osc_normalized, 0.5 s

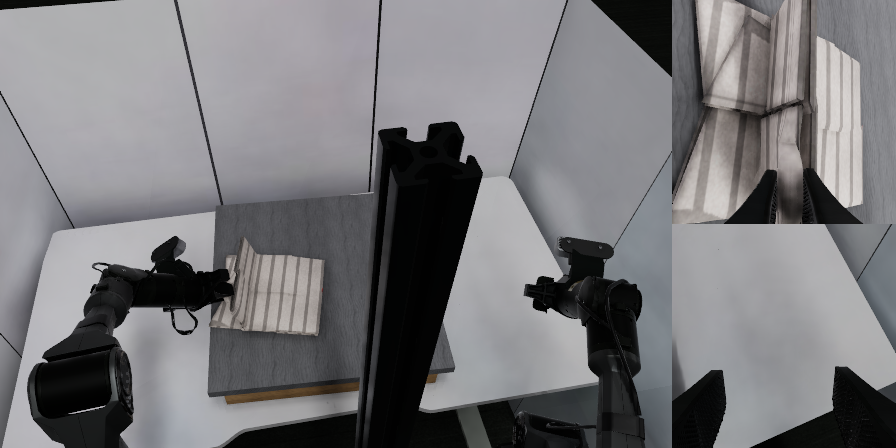R 195 -387 264, 56 -20 -81, -38 -93 -3, 56. L 358 181 186, 33 -66 -68, -14 -74 65, 12. Camera -258 74 1049, 65 -11 -75, -17 -99 0

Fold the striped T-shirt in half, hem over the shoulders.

[0.000, 0.000, 0.000, 0.000, 0.000, 0.000, -0.17, 0.001, -0.003, 0.000, 0.000, -0.002, 0.002, 1.00]
